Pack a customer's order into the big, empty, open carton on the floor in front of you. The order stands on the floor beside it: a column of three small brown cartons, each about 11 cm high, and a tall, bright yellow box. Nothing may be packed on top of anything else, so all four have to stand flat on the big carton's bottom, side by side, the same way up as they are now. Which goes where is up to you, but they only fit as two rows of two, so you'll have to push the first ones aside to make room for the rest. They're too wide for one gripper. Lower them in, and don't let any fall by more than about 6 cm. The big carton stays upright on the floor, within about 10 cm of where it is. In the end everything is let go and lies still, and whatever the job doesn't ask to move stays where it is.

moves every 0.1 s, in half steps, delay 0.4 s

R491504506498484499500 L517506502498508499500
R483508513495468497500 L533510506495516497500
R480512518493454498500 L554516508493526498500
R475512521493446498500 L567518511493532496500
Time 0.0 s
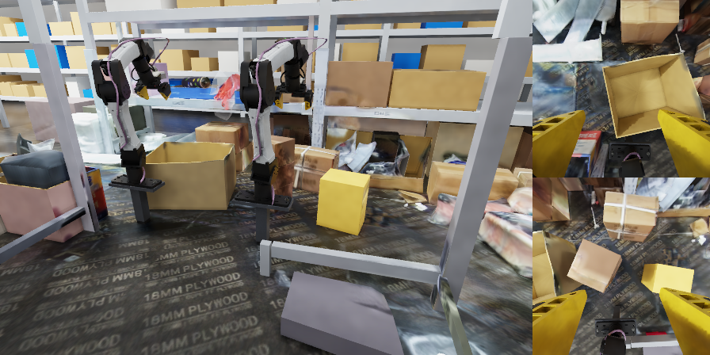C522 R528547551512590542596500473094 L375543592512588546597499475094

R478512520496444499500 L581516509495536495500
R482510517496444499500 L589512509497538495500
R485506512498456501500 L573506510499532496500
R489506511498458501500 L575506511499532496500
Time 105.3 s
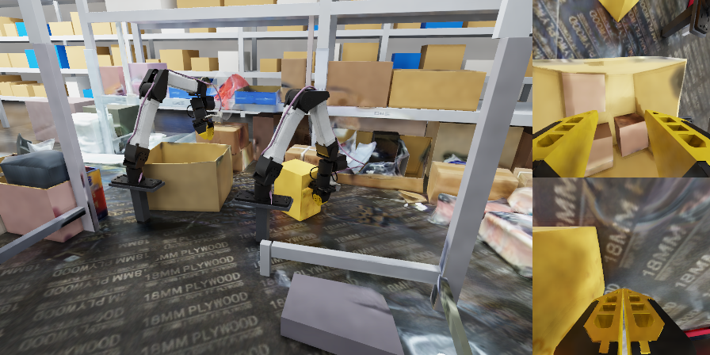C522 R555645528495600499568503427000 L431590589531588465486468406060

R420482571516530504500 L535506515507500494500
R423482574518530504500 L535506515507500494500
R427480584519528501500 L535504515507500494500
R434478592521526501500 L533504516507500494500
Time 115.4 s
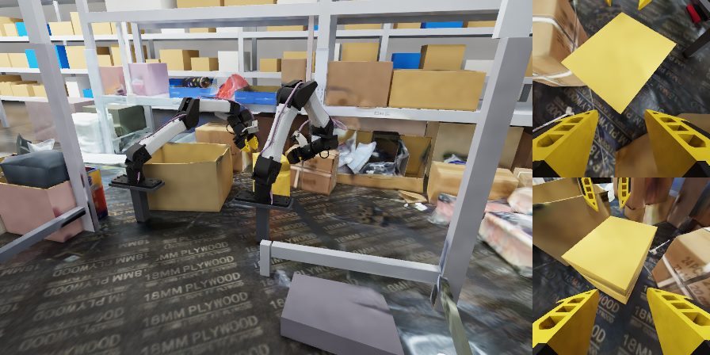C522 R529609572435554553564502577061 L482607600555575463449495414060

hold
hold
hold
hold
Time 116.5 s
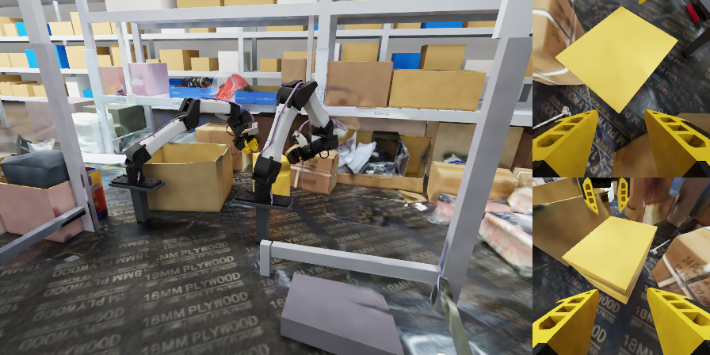C522 R528609572435554553564502577061 L482608600555575462449493414060

R500554506512498499490 L515554509505496497490
R497544511516498498490 L516560504503496497490
R492546510516498498494 L511572495501494502494
R490544509514496498500 L511568495
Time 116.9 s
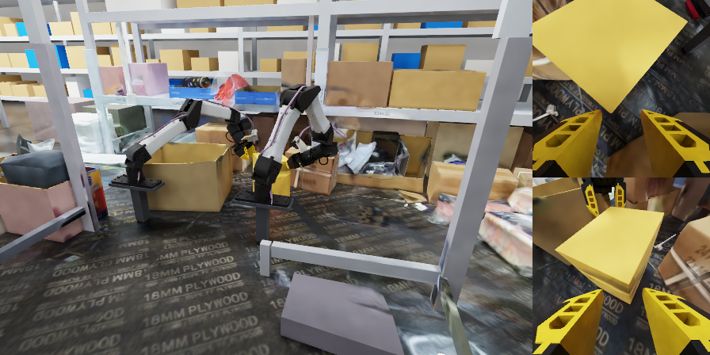C522 R527617571432553551564508577050 L480618599552575459449489415050

R498524509514498496491 L510550499501496502492
R501508512515498494492 L509532502502498501492
R501498510513498494495 L508520500502498501495
R500498508512498497500 L508514498
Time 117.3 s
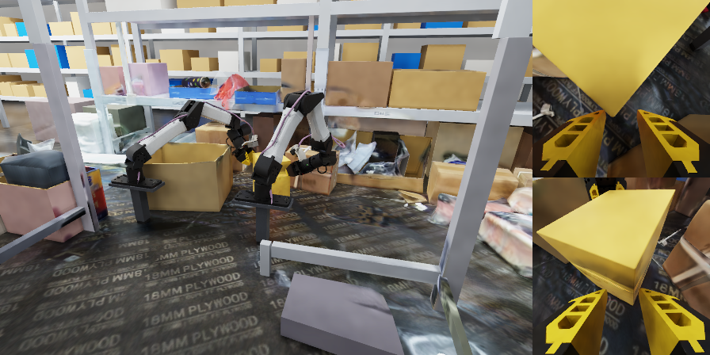C522 R526625570431551551564509577040 L481625599554575461451490414040

R500496508510498497500 L506514498
R500496508510496497500 L505514497
R496488509507498496492 L510494497502498501492
R495480512505498495492 L515476500504500499492
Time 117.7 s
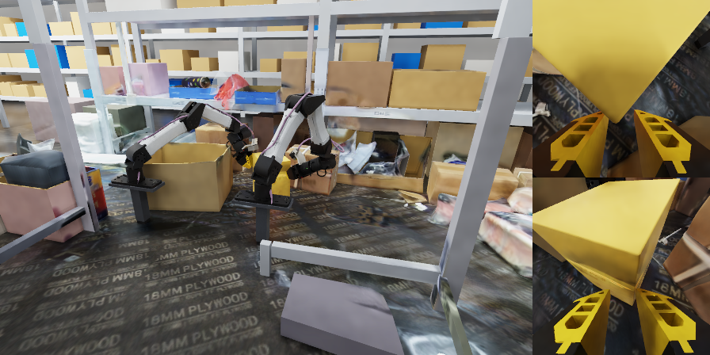C522 R526628571432551552564507577032 L481628599554575461451491413032

R495480512501500496495 L515472502504500499495
R490478511 L516468500503502497500
R490478509 L518466499
R490478509 L515470496503502495500
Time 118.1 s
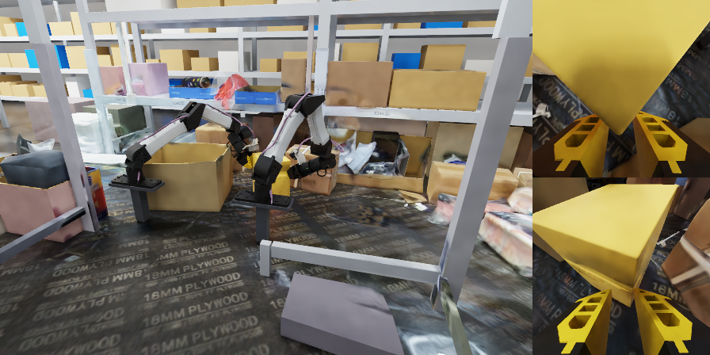C522 R527627571432550554564503577027 L482629599555575462452491413027

R491480506 L511476495
R493480504 L511482495
R493480504 L511482495
R493482504 L511482495
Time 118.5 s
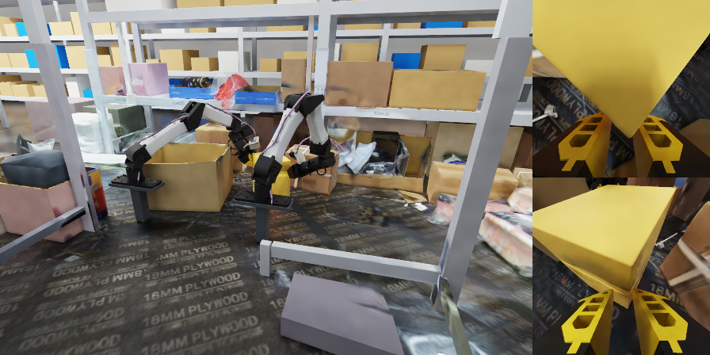C522 R526627573433550554564502577024 L484626600555575464452493413024

R492484502 L509482495
R494486502 L509482495
R494488502 L509482495
R495490503 L509482495
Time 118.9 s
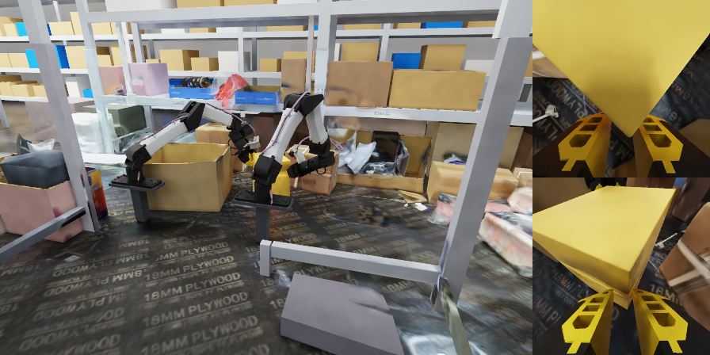C522 R526626573433551554564502577024 L484626600555575464452493413024

R495492503 L509482495
R495492503 L509484495
R495492503 L509484495
R495492503 L509484495
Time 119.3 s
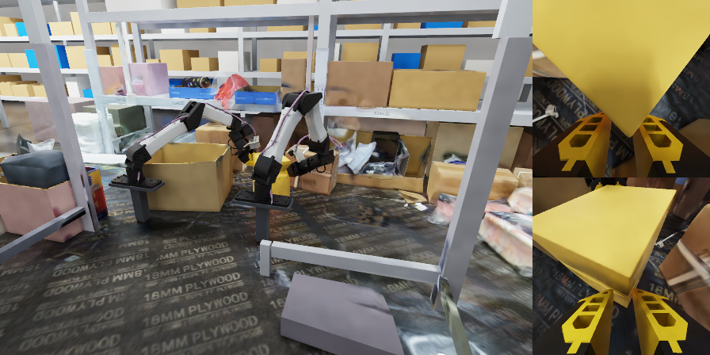C522 R526626573434553553564502577024 L484626600555575464452493412024

R495492503 L509484495
R497492503 L507484496
R497492503 L507484496
R497492503 L507484496
R497492505 L507486496
R497492505 L507486496
R497494505 L507486496
R497494505 L508486498
R497494505 L508486498
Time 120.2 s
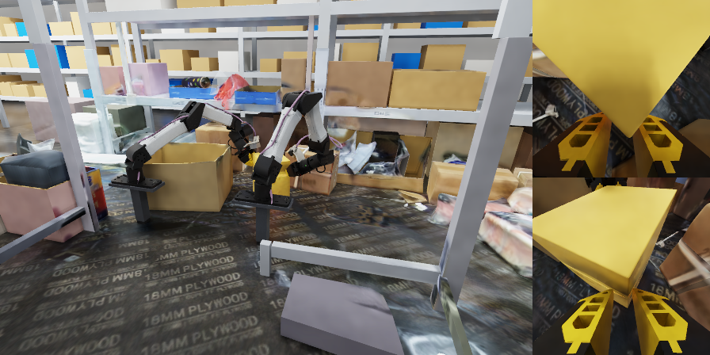C522 R526625573433553553564503577024 L484626600555575464452493412024

R497494505 L508486498
R497494505 L508488498
R499494504 L508488498
R499494504 L508488498
R499494504 L508488498
R499494504 L508488498
R499494504 L508488498
R499494504 L506488498
R499494504 L506488498
R499494504 L506490498
R499494504 L506490498
R499494504 L506490498
R499494504 L506490498
R499494504 L506492498
R499494504 L506492498
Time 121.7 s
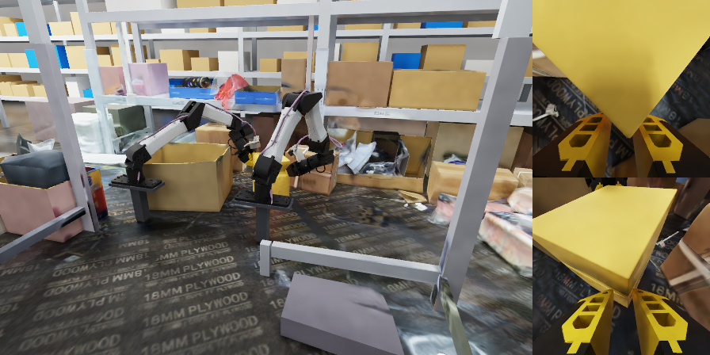C522 R526625573433553553564504577024 L483625600555576464452493412024

R499494504 L506492498
R499494504 L506492498
R499494504 L506492498
R499494504 L506492498
R499494504 L506492498
R492466500503500512492 L515456494496504485492
R484438494502502524492 L522422488493506473492
R481406497507502533493 L525384485488508464493
R478382504514504538500 L533358475484510455500
R472362505516504537500 L522352465476508457500
R464352503514502536500 L510358460469508461500
R455340504513500534500 L496360453468506467500
R453332504513498532500 L483366451466506472500
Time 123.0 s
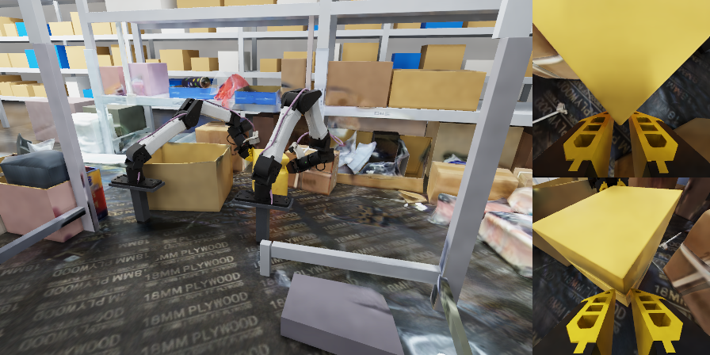C522 R525620572430550552563509577019 L483618602558574466453496412019

R448328508515496531500 L473366451469504475500
R444326509515496531500 L466364451469504475500
R442328507513496532500 L460368451467502478500
R441330505510496530500 L458372451467502478500
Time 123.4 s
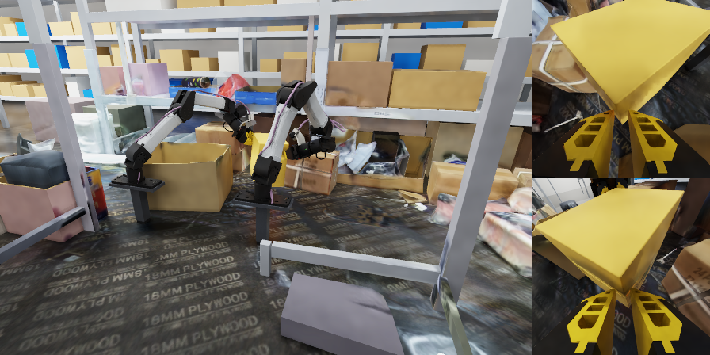C522 R522601571427543553563511577018 L482596603568565465454500411018

R439332504506496530500 L452378453467500478500
R437334504506494530500 L450382453467500478500
R433338505503492526500 L441386456468496480500
R430344508500490525500 L435390459468494480500
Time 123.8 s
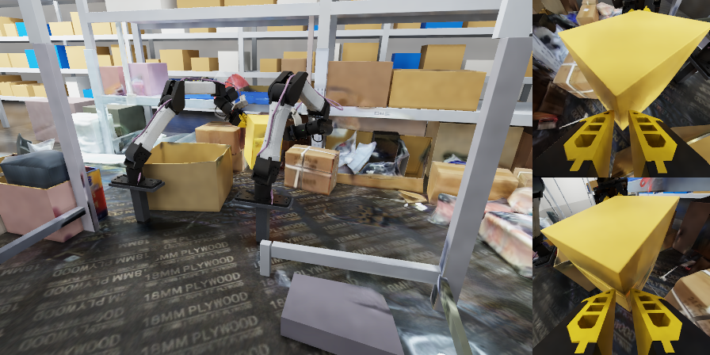C522 R516579572423536552559512580018 L475573602575557466458502409018

R419360513496486524500 L420406465472488487500
R410374512490482523500 L410420472478484494500
R408402512485480523500 L411448478483484498500
R412424511485478521500 L417472485485484500500
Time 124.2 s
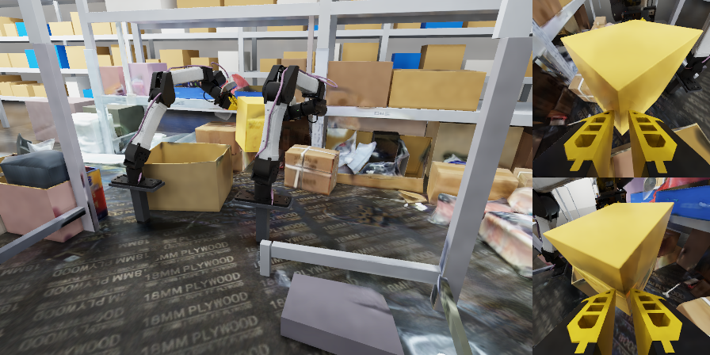C522 R508557574419531549554509584018 L464552599581550470464501407018

R419444513484478519500 L425494489488484503500
R445466512482484519500 L454514498486492504500
R443480517482482517500 L453522502489490505500
R435486519484478517500 L446530506491488506500
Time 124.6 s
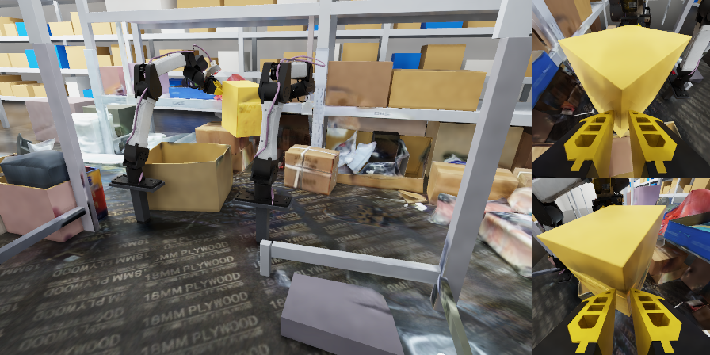C522 R495541578414530541545505589018 L448536596586547479476502403017

R417484522487472514500 L427528505494484508500
R431486514487476514500 L444522507498488507500
R428488511489476513500 L445524502498488507500
R424492510489474513500 L440536501495486505500
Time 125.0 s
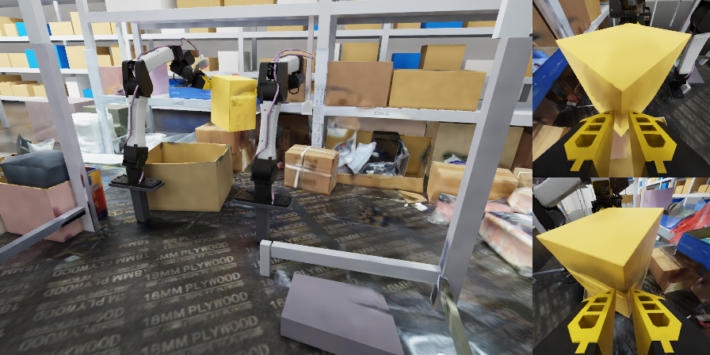C522 R486535580411530534537505593018 L437531593587548486484500401017

R409494516491470515500 L424544502491482506500
R425498512489476513500 L444540509493488506500
R423500506490476515500 L445540504493488506500
R419500501491474515500 L442546501491486505500
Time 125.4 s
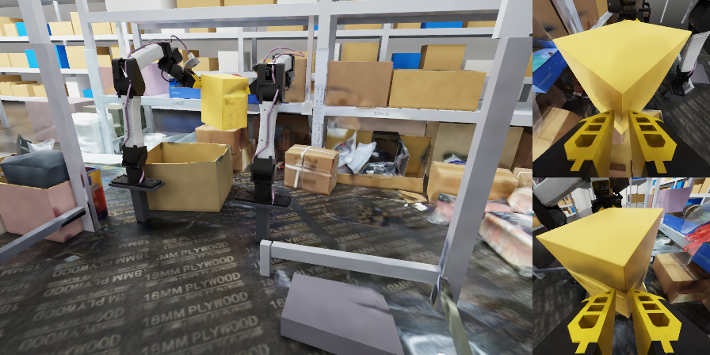C522 R476534583408530524527504596018 L426530590586550495494501400017

R402502499494468516500 L428552492489482505500
R418502497492474517500 L444542500491486505500
R421514490491474513500 L446544498491486505500
R422522486492472510500 L443552495490484503500
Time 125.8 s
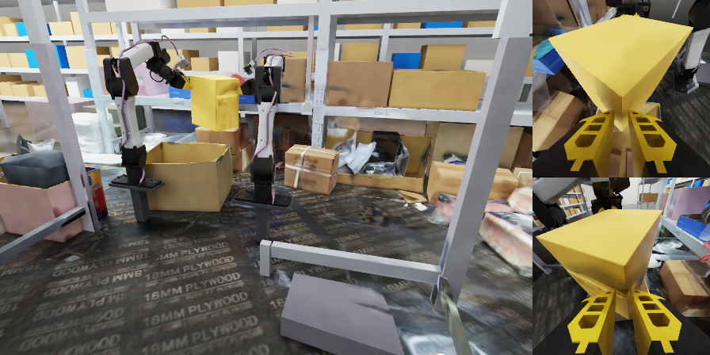C522 R466535585406530514516503599018 L415531587585553504504502400017

R410530482494468508500 L433558491488478503500
R413550478496466501500 L434568486489474505500
R422562473498468494500 L441574489489472507500
R432566471501470489500 L449578495489474505500
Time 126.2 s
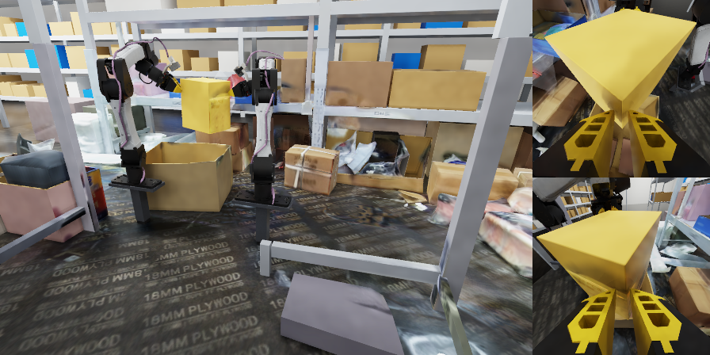C522 R456537586405530504505503600018 L406534582581557513515502401017

R445580463502470483500 L461586500489472505500
R454592460503472479500 L470594506490472503500
R462598458503472474500 L478598510490470503500
R471602454504472470500 L488594516494470500500
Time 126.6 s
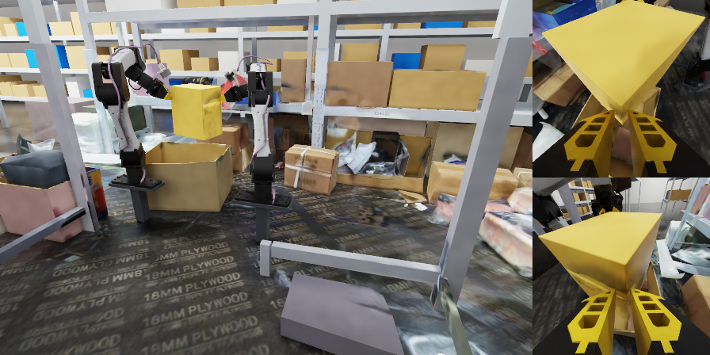C522 R446543585405531493493501600018 L396541575576561524528503404017

R479602454508472469500 L494588524501470498500
R486598456508474469500 L502580531505472497500
R489592459508476469500 L504568538511474493500
R491584467513478470500 L507556548516476491500
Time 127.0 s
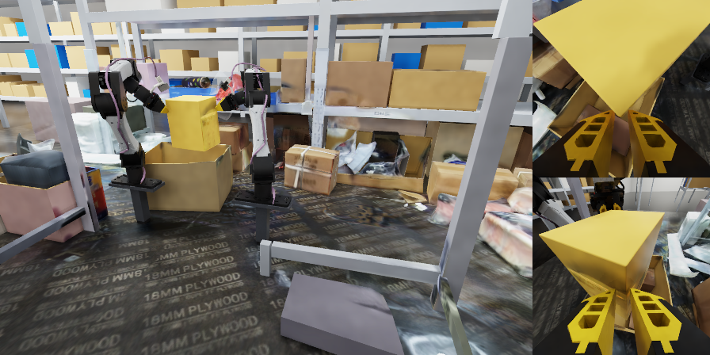C522 R442555581409539484483500599018 L393555567568566531539502408017

R491580473513480472500 L509546556520476490500
R490582480511482470500 L509546566521480492500
R488588485508482467500 L509542572521480494500
R485582490504484470500 L508534577521482494500
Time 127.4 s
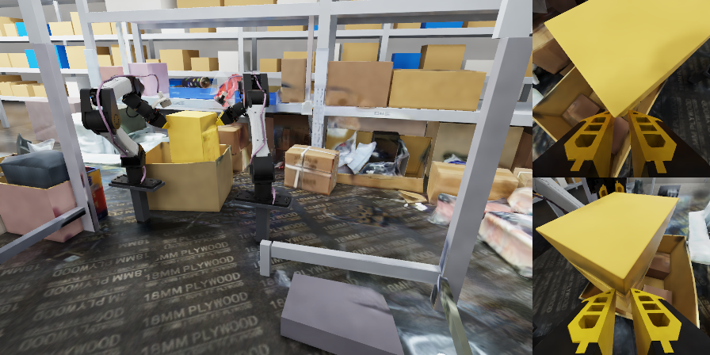C522 R443571576419553476475506597017 L394570561562569537548503413017

R471578499503486472500 L502538584519484501500
R458580507502486477500 L498542592518484506500
R450582513501486479500 L495544597517486508500
R439586518503484481500 L488550596513486511500
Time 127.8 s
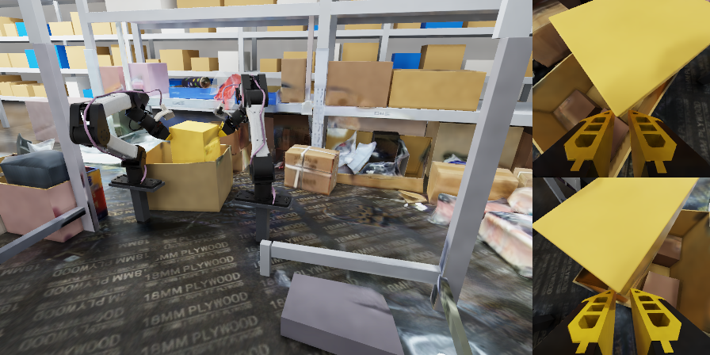C522 R446583575430567474470506595017 L397582559560569540552504415017

R429584521506482482500 L483548598513488511500
R432568518505484488500 L486526597520490507500
R440566516506488492500 L493520591524492504500
R450566513506490492500 L498520585527492501500
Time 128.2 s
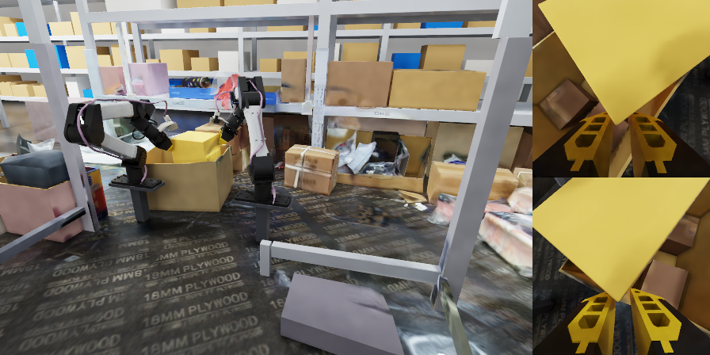C522 R445593576444578473467509594017 L396595560554576536555500417017

R471564516506492490500 L493520568521492503500
R485562521506496490500 L487520553514492507500
R498556523506498490500 L485514543510490508500
R503548526508500490500 L484514541510490508500
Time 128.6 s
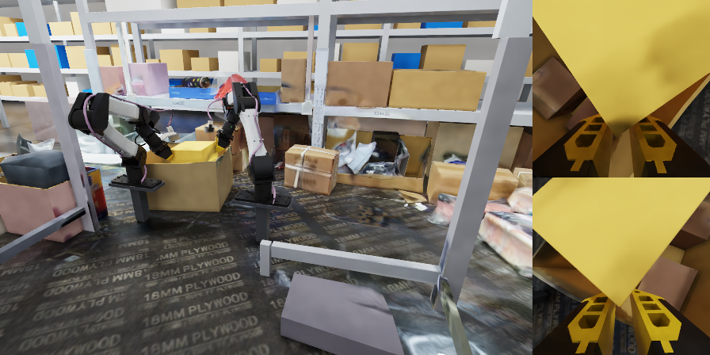C522 R441602579455585472462510592017 L393606561545585528559495419017

R508548531510498489510 L484512531508492508511
R510550537512498491510 L483510523506494507511
R515548540512498491507 L479510516502492508506
R533554545510502485500 L469520508495490514500
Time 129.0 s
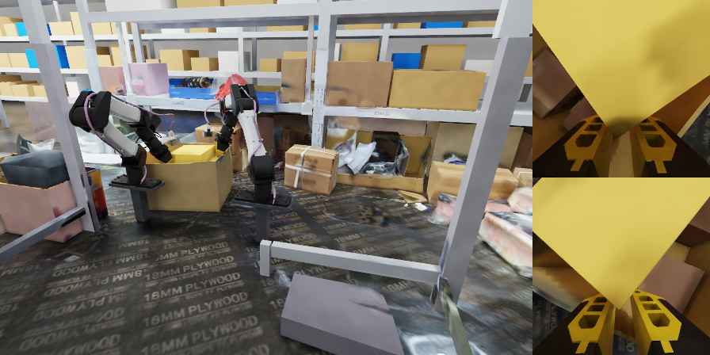C522 R441606579459587472461512591017 L392610560543586526559495419017

R552560556513504480500 L457534495487486522500
R559566559513504478500 L451542488482486527500
R561572556512504476500 L448544483481486528500
R565574557512504476500 L447546481479486530500
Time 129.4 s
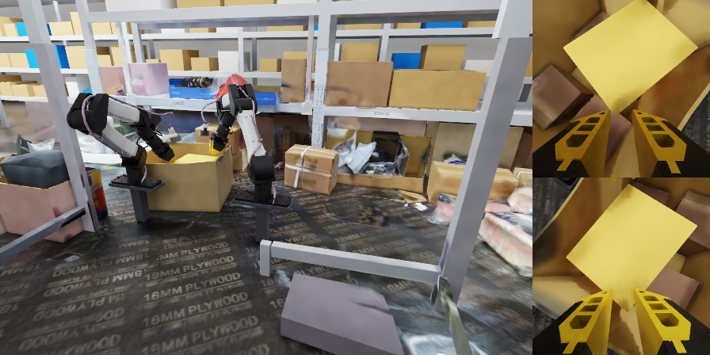C522 R435605578456585471458509590027 L396607562550581530555497417028

R564572553512504474500 L446546485479484530500
R564570553512504474500 L446546490481484530500
R561570552512504474500 L445546496483482529500
R563572549510504475500 L446544498485482529500
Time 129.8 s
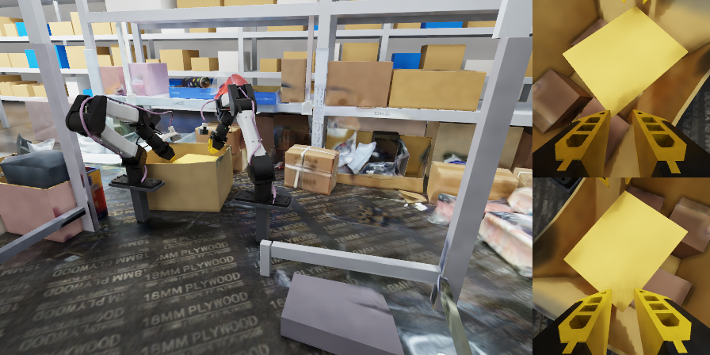C522 R434604579455585473458507590028 L396606560552580530554496416028

R562572548510504475500 L448544497485484529500
R562572548510506475500 L448544497485484529500
R559566542510504475500 L449544497485484529500
R548550533510502477500 L456536499488488526500
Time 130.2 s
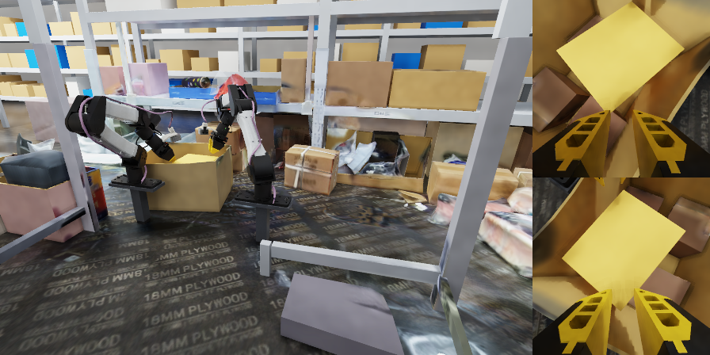C522 R434604580454585473458506590028 L397606559552581528553495415028

R539536521510498477500 L463528502494490522500
R539538521512498474500 L471522499497492519500
R538536519510498477500 L477518498498494517500
R538536519510498477500 L482514494497496513500
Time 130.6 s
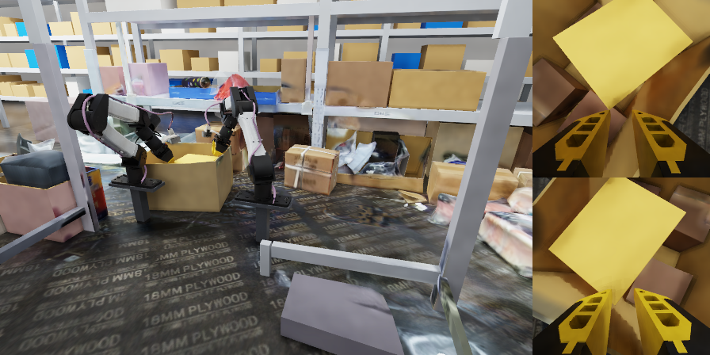C522 R437608583453585474461507592028 L394608559549584525556493417028

R538536517510498475500 L486512493496498507500
R538536517510498475500 L492510492
R538536517510498475500 L497508490
R538536517508498475500 L499508490
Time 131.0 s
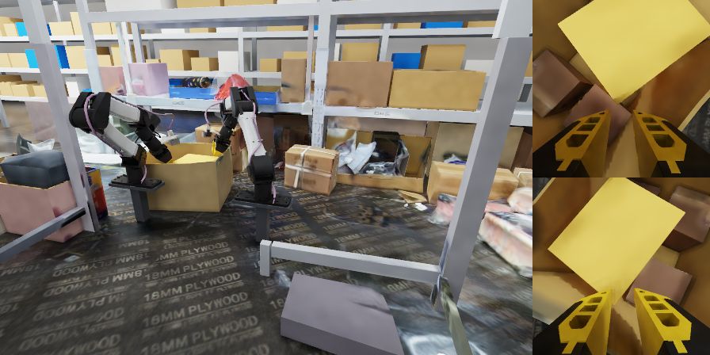C522 R437608584453585474461506592028 L391610560542587527559496419028

R537536515508498475500 L499506490
R537536515508498475500 L500506492
R537534513508498477500 L500506492
R539534512508498477500 L500506492
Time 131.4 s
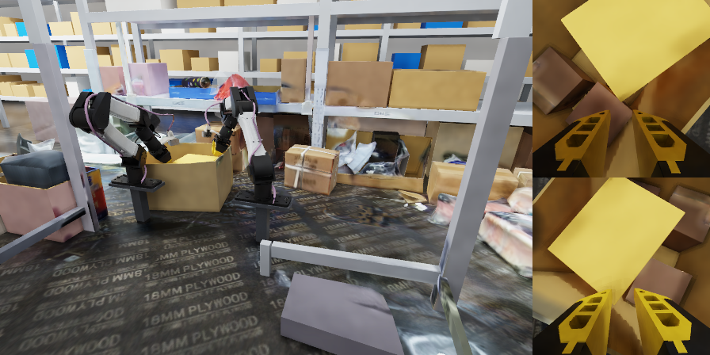C522 R437608584453585474461506592028 L390610560540587527560498420028

R539534512508498477500 L500506492
R538534511506498476500 L500506492
R538534511506498476500 L500506492
R538534511506498476500 L500506492
R539534512508498475500 L500506492
R539534512508498477500 L500506492
R539534512508498477500 L500506492
R500500500500500500500 L500500500500500500500
R500500500
hold
R506502498
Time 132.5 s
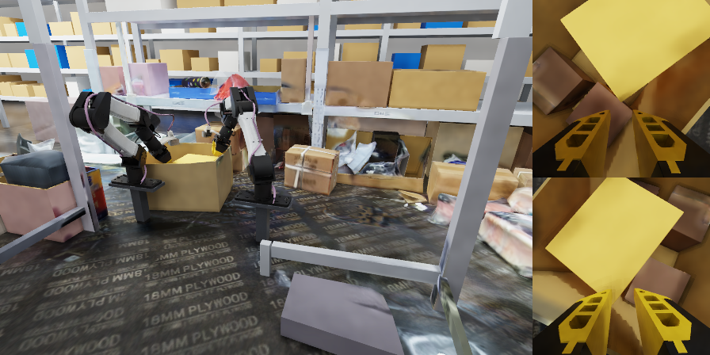C522 R437608584454585475461506592028 L390610560540587527559498420028

R508500498
R507500496
R507500496
R512470484492502492500 L500460500498500501500
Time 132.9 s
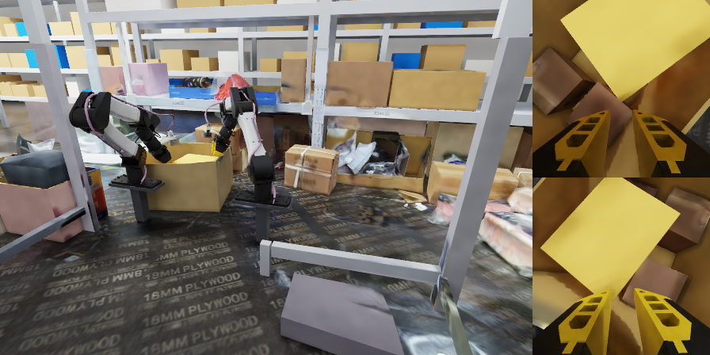C522 R436608585452585476460504592028 L390610560540587527559498419028

R515440471483502490500 L501418502496500501500
R512412476485504491500 L502380506
R503390479491504498500 L507356519507500496500
R496396478494502502500 L509364527517498493500
R493410475495502503500 L508380523519498493500
R495442474492502502500 L507422517515498494500
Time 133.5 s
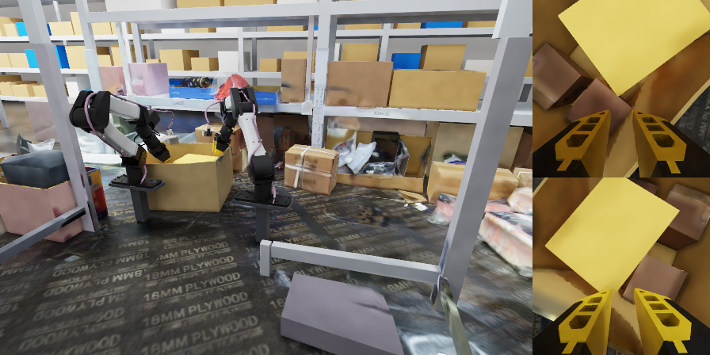C522 R438606586455586475461506592028 L389606558538590522559495419028

R495468474492502502500 L506452515512498493500
R494482479492500502500 L509474516512498493500
R491484484 L510478520514498492500
R491484484 L509476527516496491500
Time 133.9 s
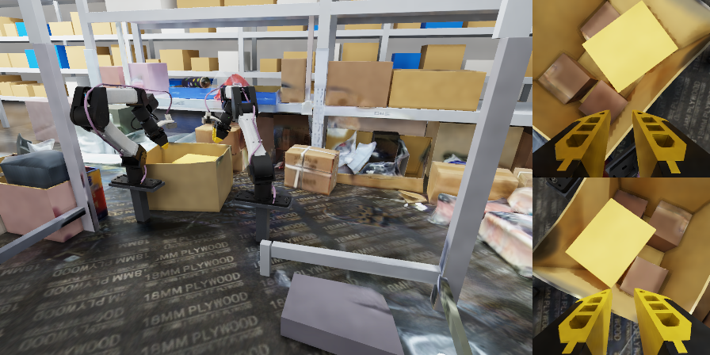C522 R438592588454586479461502592028 L389590558538590522559495419028

R491482484 L510472528519498493500
R491480484 L511470532521498492500
R491478484 L511468534521496492500
R491478484 L511468534521496492500
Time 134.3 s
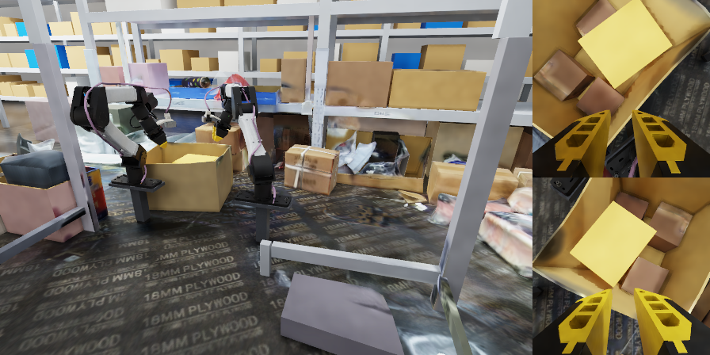C522 R438591587455586478461503592028 L389590556537591518558493419028

R491480484 L511468534522496490500
R492480486 L511470534520496490500
R494482487 L511472532516498491500
R496482486 L511478526512498493500
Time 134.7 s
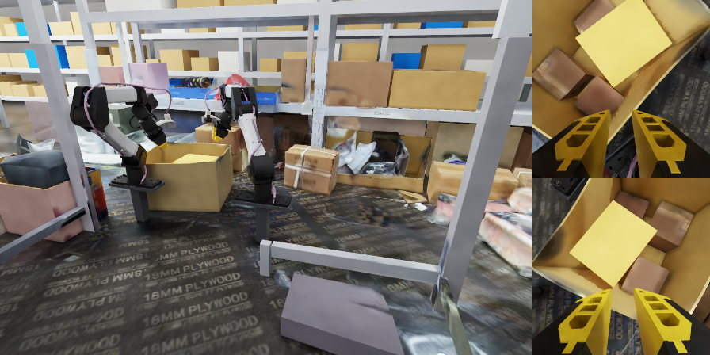C522 R438591587455586478461503592028 L389590555537591518558492419028

R496486486 L509484516509498494500
R498488486 L504494507
R500488485
R501490487
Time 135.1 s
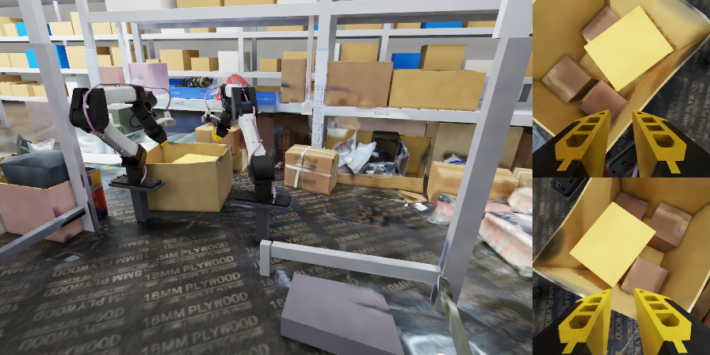C522 R438591587454586478461503592028 L389588558539589524559497419028

R503490487
R503490487
R503492487
R503494489
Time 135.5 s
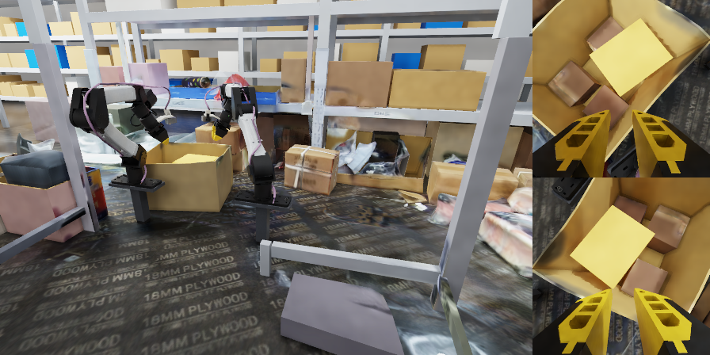C522 R438590587453585478462503592028 L390586560541587527559497419028

R505500488
R506504490
R506504490
R506504490
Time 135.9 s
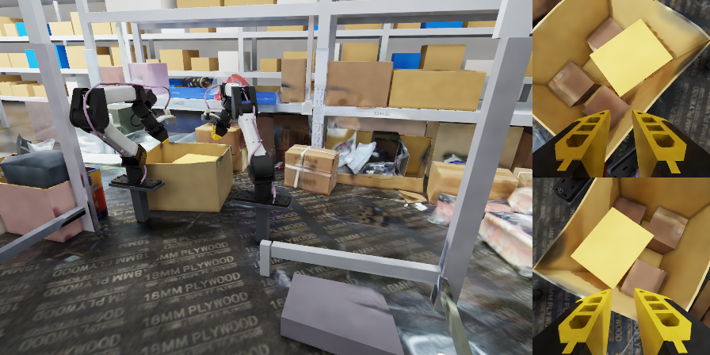C522 R437589587453585479462502592028 L390586560541587527559497420028

R506504490
R506504490
R506504490
R506504490
